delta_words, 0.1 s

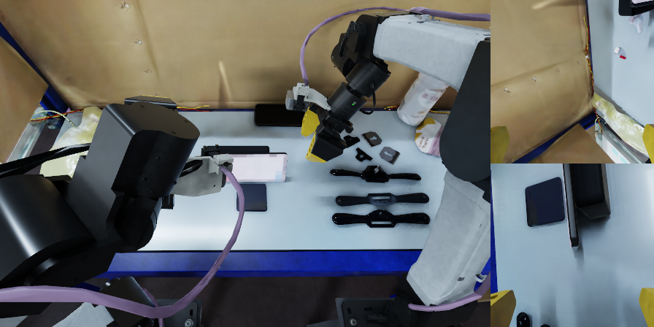R 135 460 345, -50 83 -26, 7 34 94, 89. L -127 322 238, -10 52 85, -12 84 -53, 94. Camera 562, 0 84 54, 100 0 0

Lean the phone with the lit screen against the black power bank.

R right 23 up 52 near 12 cw 2 tipright 2 open 5 L right 0 tipaway 0 open 1
